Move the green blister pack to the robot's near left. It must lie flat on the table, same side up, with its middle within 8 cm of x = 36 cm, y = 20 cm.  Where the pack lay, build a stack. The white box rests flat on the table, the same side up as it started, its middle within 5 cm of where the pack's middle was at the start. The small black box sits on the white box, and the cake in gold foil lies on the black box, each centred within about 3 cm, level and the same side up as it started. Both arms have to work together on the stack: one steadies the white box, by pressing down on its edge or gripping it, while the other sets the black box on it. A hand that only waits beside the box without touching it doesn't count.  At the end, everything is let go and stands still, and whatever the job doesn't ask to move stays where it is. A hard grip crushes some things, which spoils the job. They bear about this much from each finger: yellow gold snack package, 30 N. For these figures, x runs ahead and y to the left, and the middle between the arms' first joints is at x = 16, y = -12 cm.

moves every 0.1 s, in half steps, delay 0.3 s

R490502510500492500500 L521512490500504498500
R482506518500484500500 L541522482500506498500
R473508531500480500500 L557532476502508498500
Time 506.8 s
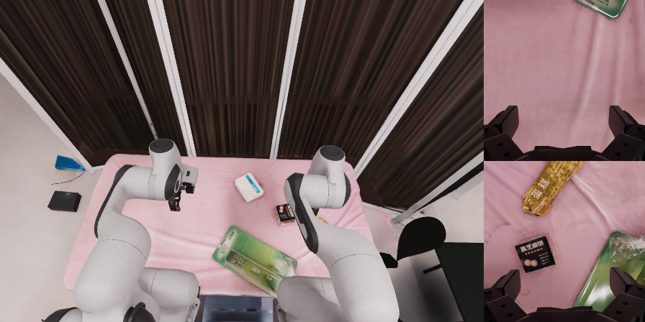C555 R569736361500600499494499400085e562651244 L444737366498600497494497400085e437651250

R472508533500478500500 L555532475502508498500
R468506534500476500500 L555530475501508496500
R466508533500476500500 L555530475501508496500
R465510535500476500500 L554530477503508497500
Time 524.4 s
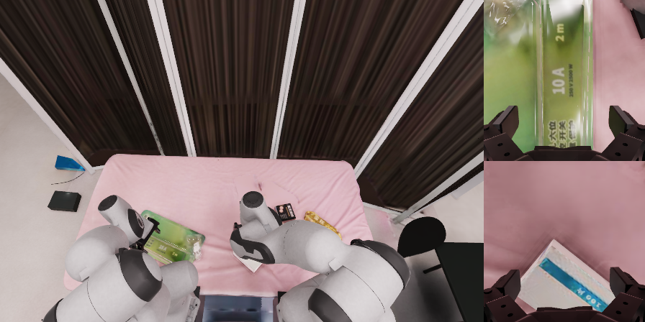C555 R514780347501600500600499501085e562643271 L409785338521597491460500408085e439645267

R498496498
hold
hold
R511500507 L523498517497502495500
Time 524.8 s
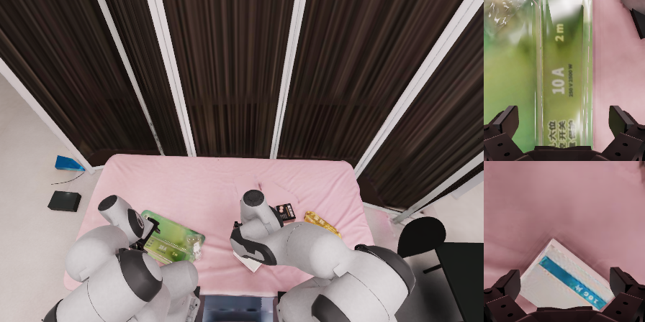C555 R515778347501600500600499501085e564643269 L409785338521597491460500408085e439645267

R523500515500496502500 L546494535496506491500
R532500523 L560492550495506487500
R532500523500496500500 L557492548492504488500
R530500523500494500500 L554494543493504486500
R531500525500494500500 L558492544495506487500
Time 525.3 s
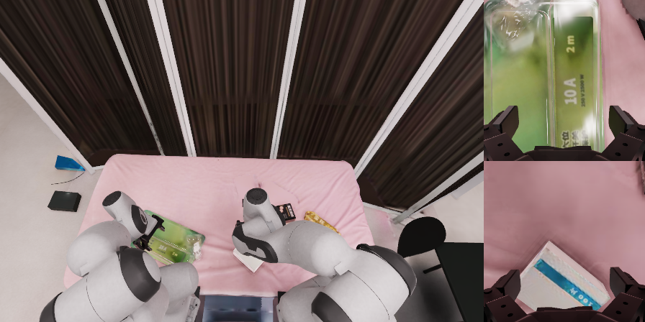C555 R518778349500600500600500503085e564643269 L415784342524596488457500410085e437644270

R533500528500494500500 L560494542495506487500
R533500526 L562496536494506488500
R531500525500496500500 L565496531494506488500
R533500526500494500500 L568496527494506488500
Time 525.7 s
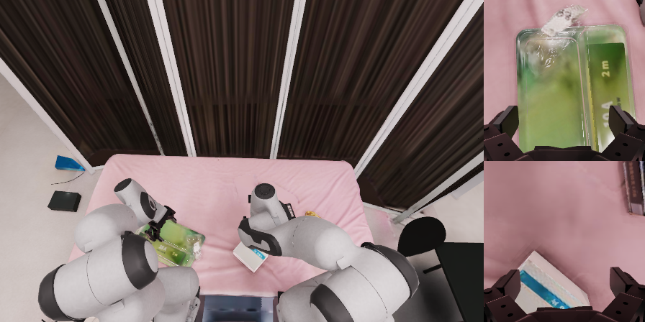C555 R525778355500600500600500507085e564643271 L429782352533593482453499412085e434643279

R531502525 L569498522494506488500
R533502526500494500500 L570500518494506488500
R531502525500494500500 L571500512492504488460
R533502526500496500500 L572500510494504488460
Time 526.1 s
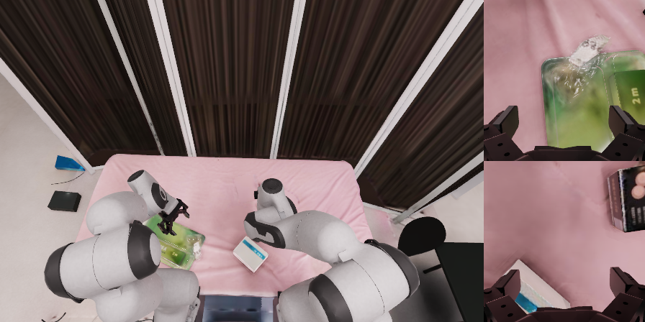C555 R531778359500600500600500510085e564643273 L441782356538590477450499414085e434643286

R531504525500494500500 L570502507494504488460
R531506525 L571502504494506488460
R531508525500496500500 L570504499492506488460
R533510526500494500500 L570502497494504488460
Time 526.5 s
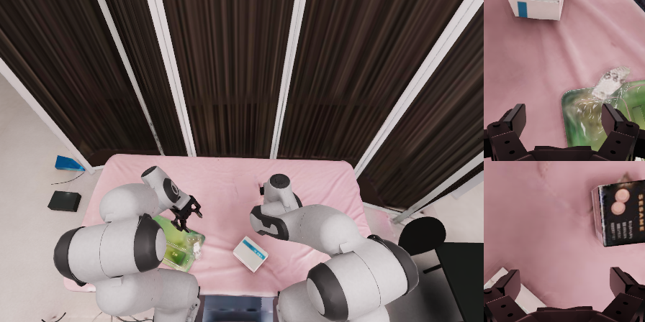C555 R537779364500600500599500514085e564643277 L455781358544585471446499416067e436643292

R531512525 L570504489494504488460
R529512525500496500500 L569504485494506490467
R530514523500494500500 L568506480494506490477
R530516523 L566508478494504490487
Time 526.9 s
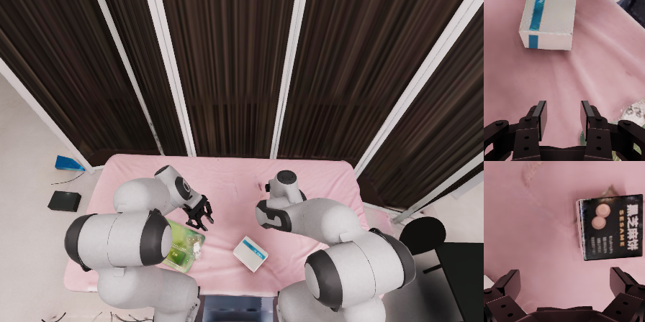C555 R544780369500600500599500517085e564643282 L470782356549580465443499418028e439643297

R530518523500496500500 L565508474494504490500
R528518523500494500500 L561508473494504490500
R517510514 L538506486497502493500
R514508511 L531504489497502493500
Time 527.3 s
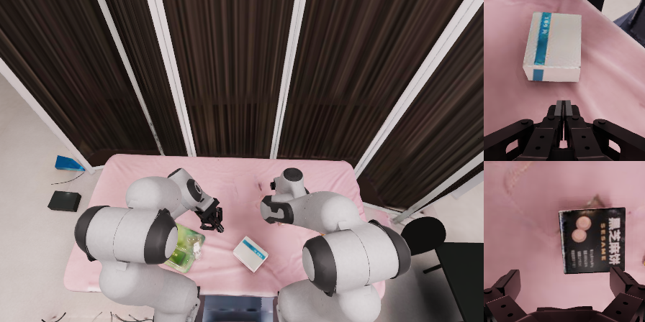C555 R550784374499600500598501520085e564643288 L484782351552575459439499421001e442644300

R510508510 L531504489497502493499
R514512511500498500500 L540506484495502495499
R510510508 L528506492
R507504508 L519504496498500498499
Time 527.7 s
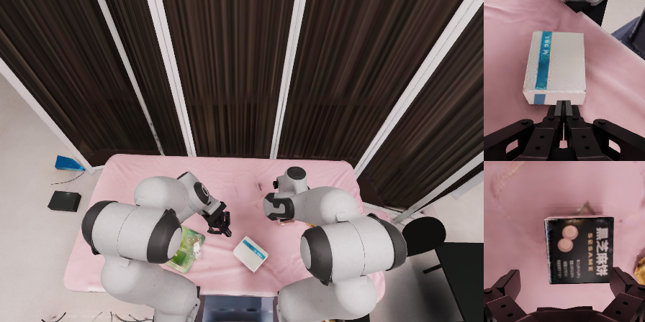C555 R554786377500600500598500522085e564644293 L492783347555571456437500422001e444644302

R505504507 L518502494
R507506506500498500500 L520504492499502496499
R507506506 L517504496
R507504506 L513504497
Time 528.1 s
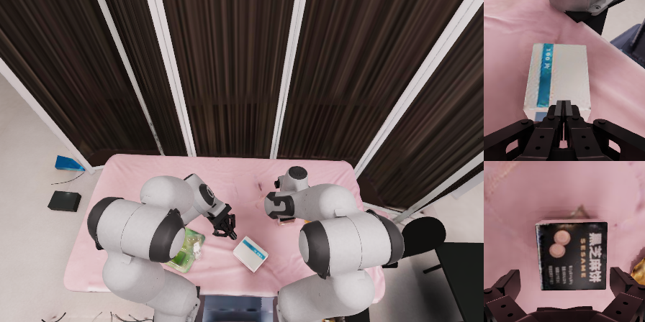C555 R556788378500600500597500523085e563644295 L497783344555569453436499423001e445645303

R507504506 L515502497498500498499
R507504506 L517504496
R503502505 L511504498
L505504503
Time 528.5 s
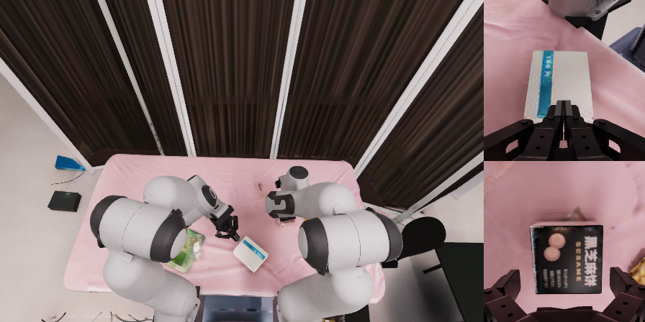C555 R557789379500600500597500524085e563645297 L500784343556568452435500424001e446645304

L501502504
L502502502
hold
hold
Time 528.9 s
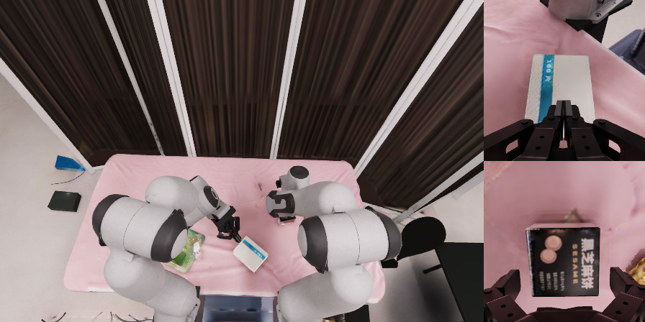C555 R557789380500600500597500524085e563645298 L502784342556567452435499424001e447645304

hold
hold
hold
hold
R498522502 L508518500
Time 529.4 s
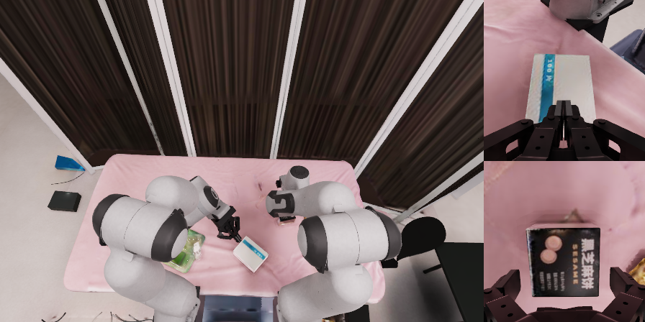C555 R557789380500600500597500524085e563645298 L502784342557567452436500424001e447645305

R498538502 L513534497
R497538503 L513534495
R499526504 L509526498
R497516503 L503518503
R498522500 L502522500
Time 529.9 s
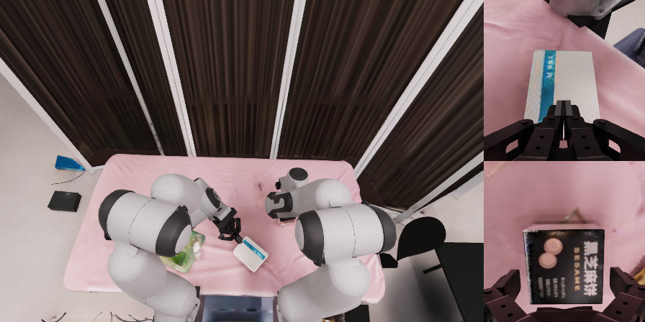C555 R557794380500600499597500524085e562646303 L503788342556567452436499424001e449646308

R498516502 L502514498
R500510502 L502506500
R500508502 L500504500
R500514500 L500508500
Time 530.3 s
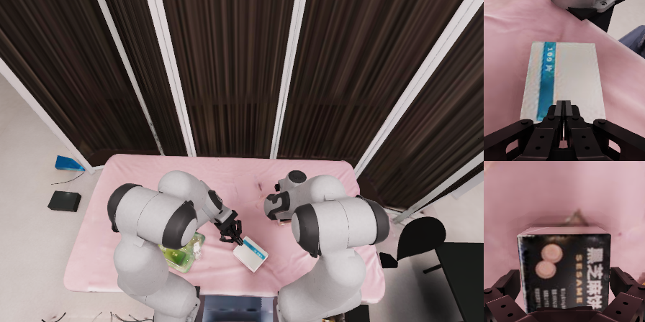C555 R557798380500600499597500524085e561648307 L504793341557567452436499424001e451648313

R500516500 L500510498
R500512502 L500510498
R500502502500498500460 L500506498
R500496502500498500460 L500506498
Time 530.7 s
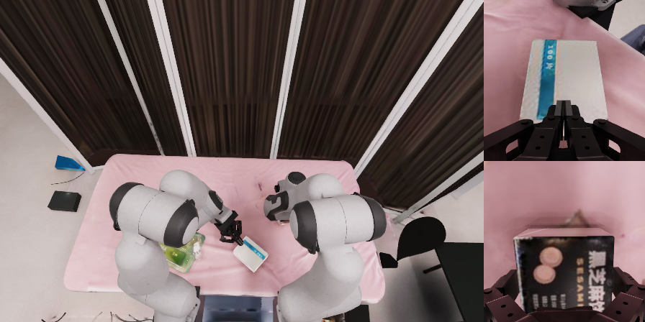C555 R557801380500600499597500524085e561649310 L504794342557567452436500423001e452649314

R500494500500500500460 L500506498
R500500498500500500460 L500506498
R500500498500500500460 L500506498
R500500498500500500460 L500506498
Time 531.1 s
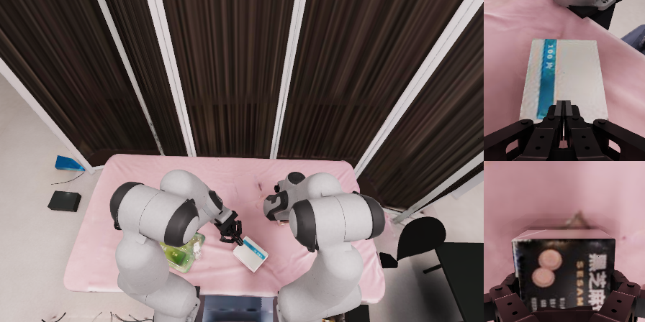C555 R557801380500600499597500524072e560649311 L504794342557567452436500423001e452649314

L500506498
L500506498
L500506498
L500506498
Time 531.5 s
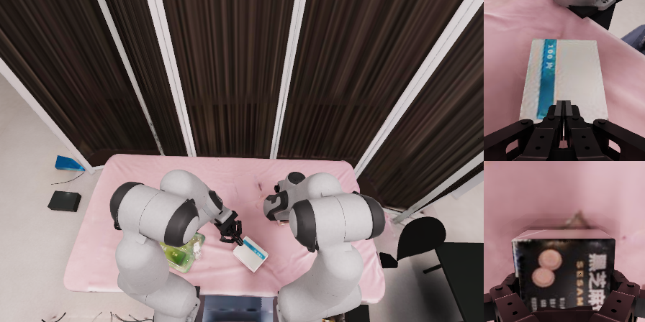C555 R557801380500600499597500524072e560649311 L504794342557567452436500423001e452649315

L500506498
L500506498
L500506498
L500506498
L500506498
R500470502 L500508498
R498440500 L500508498
R498448498 L500508498
R491456484500494500490 L500508498
R482460478500490500490 L500508498
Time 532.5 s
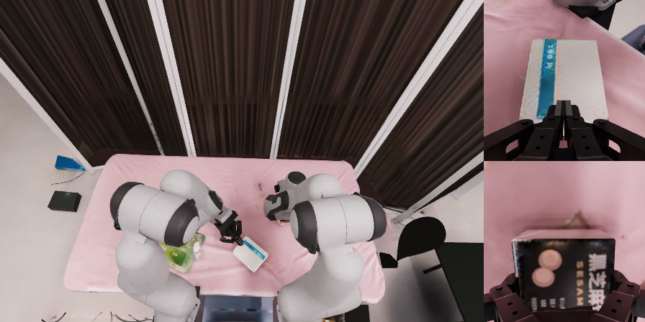C555 R557798380500600500597500524072e561648308 L504794342557567452436500423001e452649315

R480450479500492500490 L500508498
R474458468500490500490 L500508498
R470482459500484500490 L500510498
R458488450500480500490 L500510498
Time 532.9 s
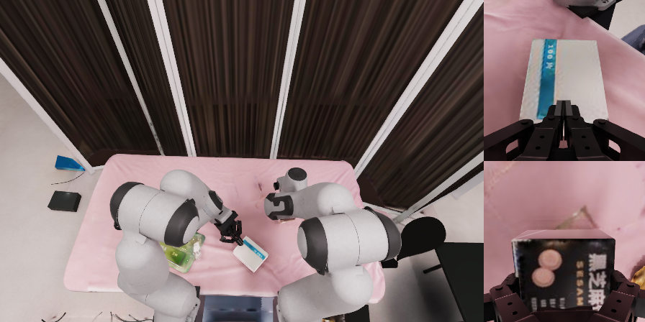C555 R554786377500600500596500529072e563644294 L504794342557567452436500423001e452649315

R458484452500480500490 L500510498
R460486450500480500490 L500510498
R458488450500480502490 L500510498
R458488448500480502490 L500510498
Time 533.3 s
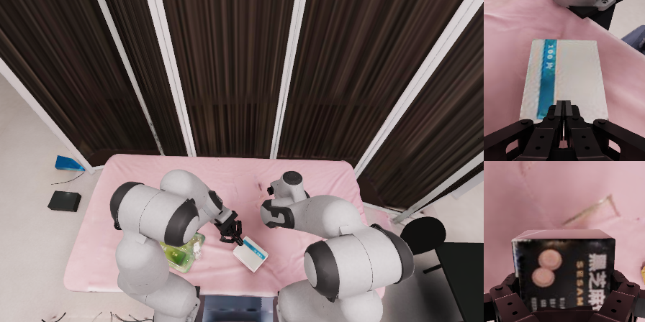C555 R548783369500600500592500540072e565643283 L504794342557567452436500423001e452649315

R458488450500480502490 L500510498
R458488450500482502490 L500510498
R456490449500482502490 L500510498
R456490449500482502490 L500510498
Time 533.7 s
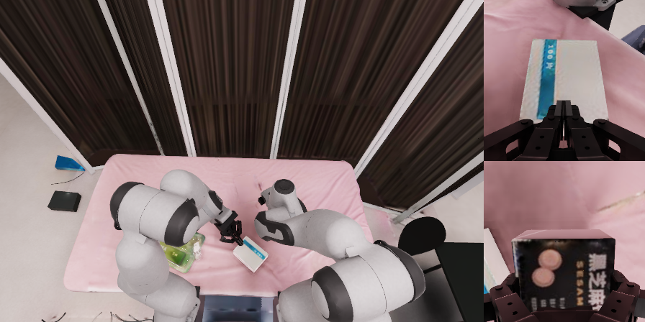C555 R540780358501600500584500554072e567643273 L504794342557567452436500423001e452649315

R456492449500484502490 L500510498
R456496447498486502490 L500510498
R456496447498486502490 L500510498
R454498447500486500490 L500510498
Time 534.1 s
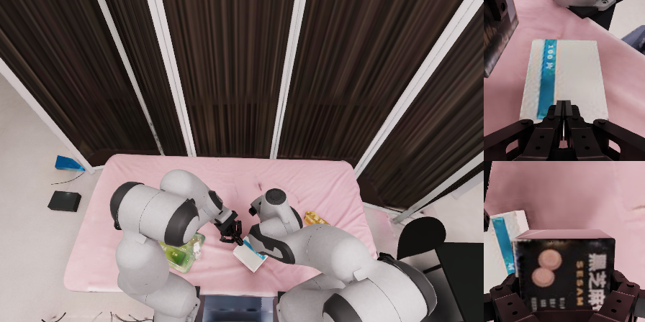C555 R532779348500600500576500565072e571644264 L504794342557567452436500423001e452649315

R454498447500488500490 L500510498
R458510450500488502490 L500510498
R464516459499490504490 L500510498
R479514475501494504490e383538392 L500510498
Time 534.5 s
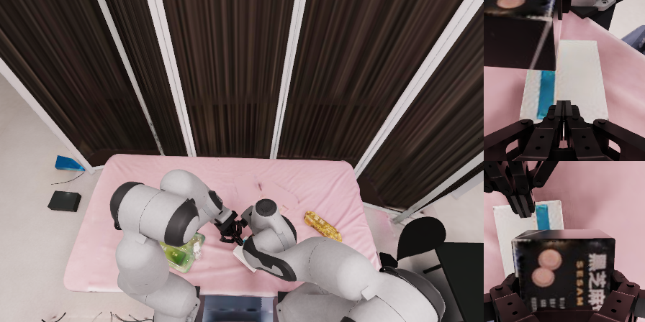C555 R523778337501600500569499572072e574646258 L504794342557567452436500423001e452649315

R488520489e392534413 L500510498
R492528490e420522455 L500510498
R491534494 L500510498
R492524500 L500510498
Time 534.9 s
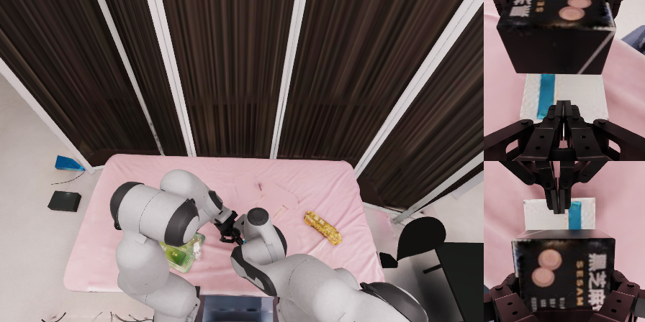C555 R518781331501600499565500576072e565648250 L504794342557567452436500423001e452649315

R492516500 L500510498
R494512499 L500510498
R492512498 L500510498
R494514501 L500510498
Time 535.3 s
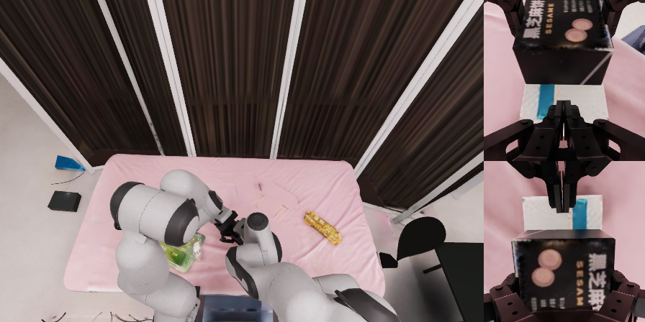C555 R518786330500600499565500576072e555650248 L504794342557567452436500423001e452649315

R494516501 L500510498
R494510501 L500510498
R494502501 L500510498
R494500501 L500510498
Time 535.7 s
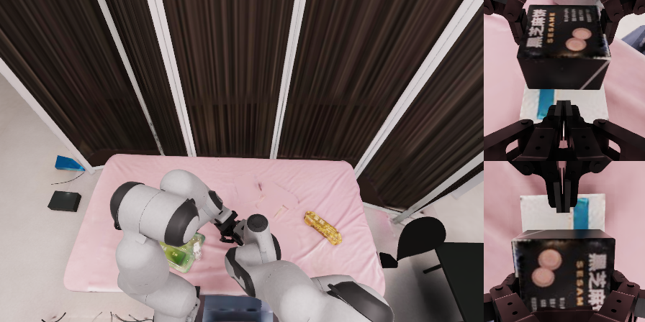C555 R518790330501600500565500576072e552649251 L504794342557567452436500423001e452649315

R494500501 L500510498
R494500499 L500510498
R496500499 L500510498
L500510498
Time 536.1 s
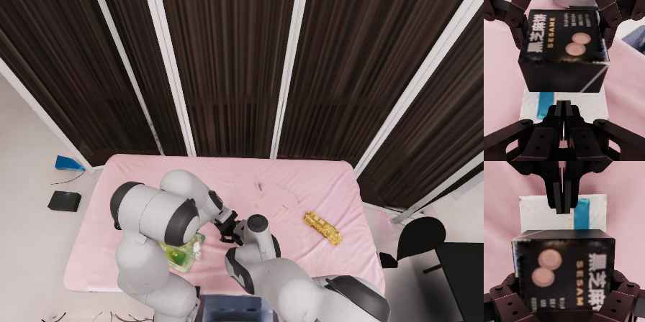C555 R517790330500600500565500576072e552648253 L504794342557567452436500423001e452649315

L500510498
L500510498
L500510498
L500510498
L500510498
L500510498
L500510498
R500502500500500500514 L500510498
R500502500500500500513 L500510498
R500502500500500500513 L500510498
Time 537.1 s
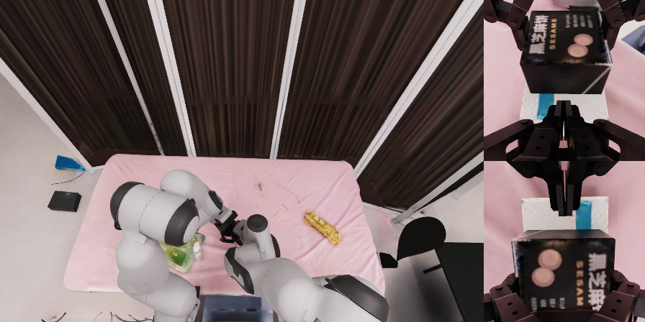C555 R517790330500600499564501576072e552648253 L504794342557567452436500423001e452649315

R500502500500500500507 L500510498
R500472500 L500510498
R500442500 L500510498
R500432500e527548387 L500510498
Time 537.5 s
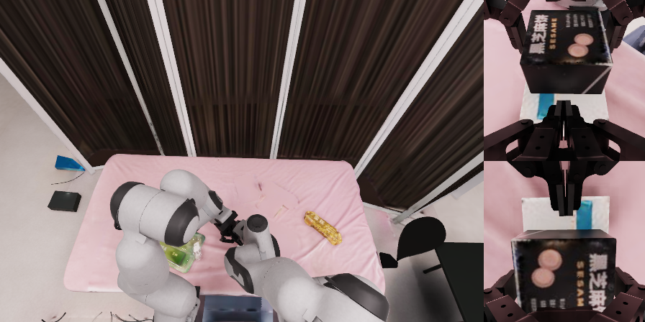C555 R517790330500600499564501576085e552649252 L504794342557567452436500423001e452649315

R521452509e510536428 L500510498
R539468527 L500510498
R554480543 L498494500
R554490543 L496478501
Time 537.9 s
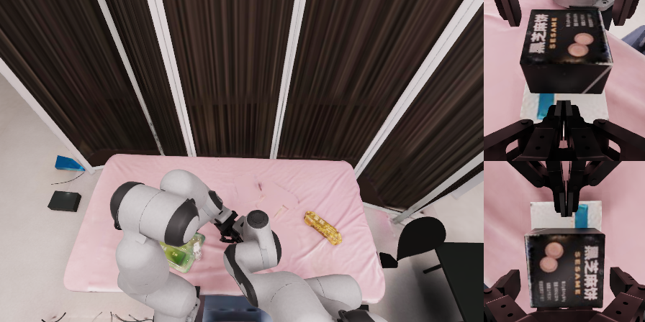C555 R517780330499600500564501577085e555654239 L504794342557567452436500423001e452649315

R554500541 L493464505500500500540
R556500545 L491458504500500500540
R556498545500502498500 L482470508498502500540
R556500543 L477478513498502502540
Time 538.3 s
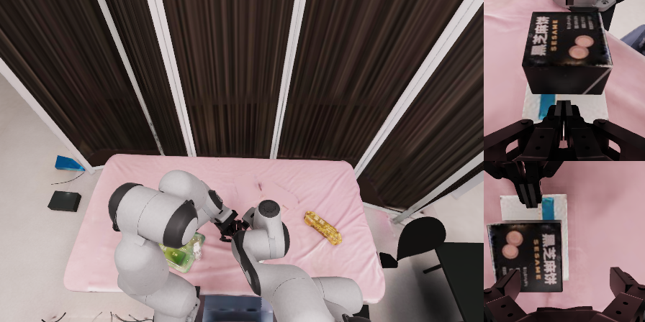C555 R527777338499600499565501576085e552655239 L504792342557567452436500423003e451648313

R557502539 L473480519498500502540
R557504539 L473476521500500500540
R559506538 L476476515500500500540
R560508536 L474478517500500502535
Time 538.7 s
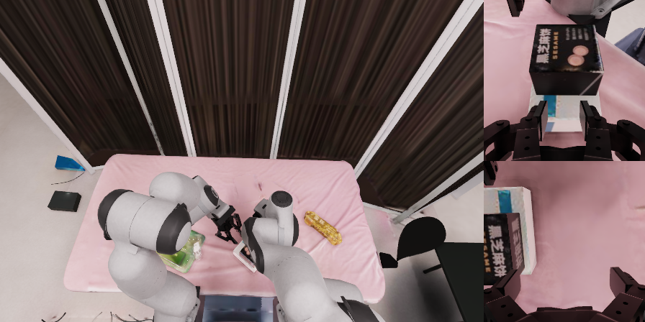C555 R538777347500600500565500576085e547651248 L501786345557567452436500424037e448646308

R562510532 L473480519500502502526
R563510530 L473478519498502500516
R564514526500502500500 L473480519498500500507
R564516525 L473480519
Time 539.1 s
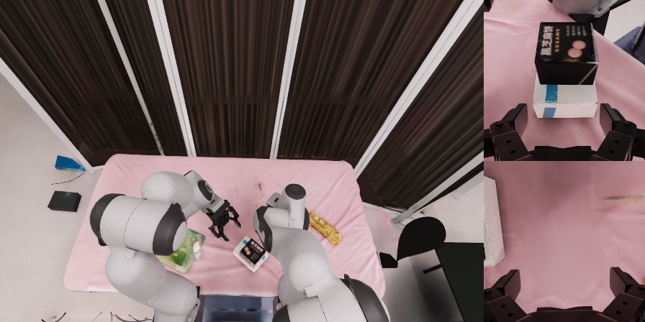C555 R550778354500600500565500576085e546647259 L496782349557567453436500423073e445646306

R565518521 L476478517
R565518521 L476478517
R564520516 L473480519
R564524514 L473480519
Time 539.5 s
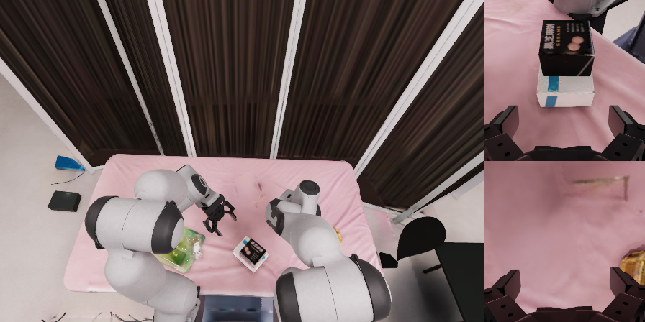C555 R563781360500600500566500575085e549645270 L491778353557567452436501423085e443645306

R565526510 L473478519
R565526510 L474478517
R565524510500502500500 L474478517
R561524510 L474480517
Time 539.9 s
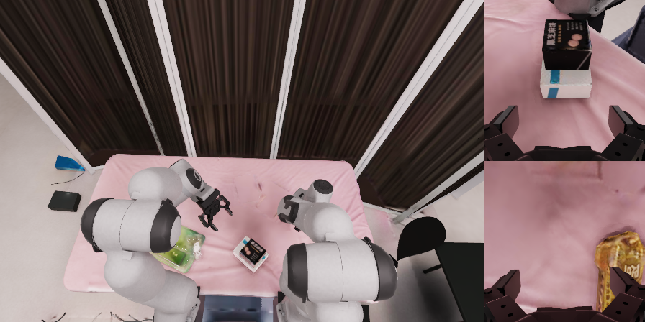C555 R577786363500600500566500575085e555643282 L486775358557567452436501423085e442645306

R538514504 L484488509
R532514505 L487490505
R532512505 L488492506
R540516505 L486488509
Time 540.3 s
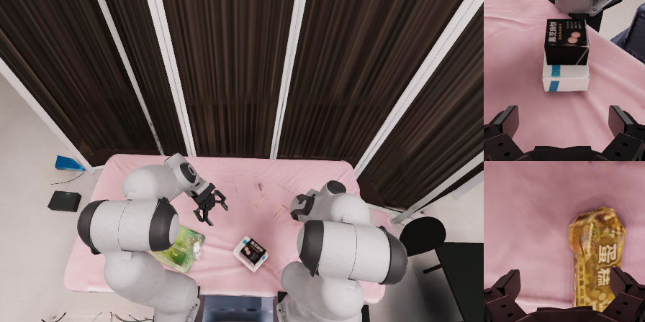C555 R589791365499600500567501574085e563644291 L481771362557567452436501423085e441645305

R530512503 L488490506
R520506504 L491494502
R516506502 L491496502
R518508502 L491494504
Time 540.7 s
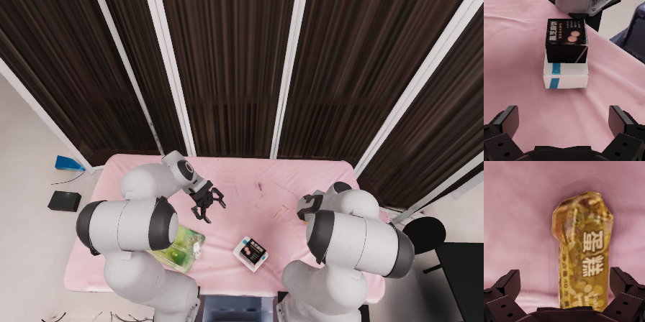C555 R596794365499600500567501574085e568644296 L479769363557567452436501423085e440645305

R516508502 L491494504
R514504503 L493494503
R516506502 L493496503
R516506502 L491496502
